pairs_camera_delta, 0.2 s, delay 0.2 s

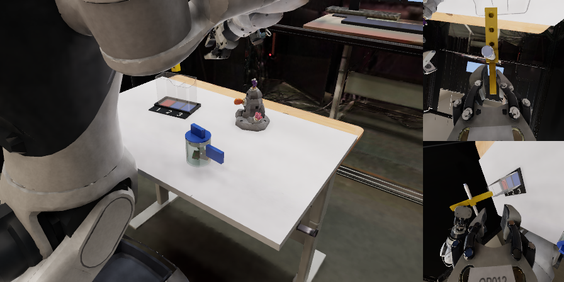R -4 -257 931, -47 22 85, 25 96 -11, 33. L -136 -339 998, 60 30 75, -74 -17 65, 14. Camera 490, 0 -85 -53

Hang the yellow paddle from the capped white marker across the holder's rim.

R: position x=+0 y=+0 z=+0 grip=+1 | L: position x=-20 y=+2 z=+11 rotation rx=+7.8 ry=-14.9 rz=-0.9 grip=-14
